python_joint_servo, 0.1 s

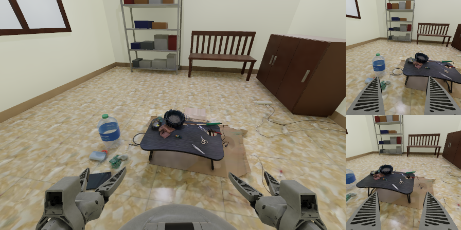R joints -128 2 8 -163 6 -17 6, 332 -248 279, 93 3 -37, 2 -100 -1, 119. L joints 127 -4 -8 -164 -6 16 -6, 341 254 294, 94 -1 -34, 0 -100 3, 119. Base. Camera 37 26 727, 84 -1 -55, -1 -100 1
right.servo_j([-2.241, 0.042, 0.131, -2.853, 0.097, -0.291, 0.104])
right.gripper.move(0.119)
left.servo_j([2.225, -0.072, -0.133, -2.862, -0.110, 0.282, -0.111])
left.gripper.move(0.119)
base.move(0.000, 0.000, 0.000)

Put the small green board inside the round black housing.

base.move(0.010, 0.000, 0.007)
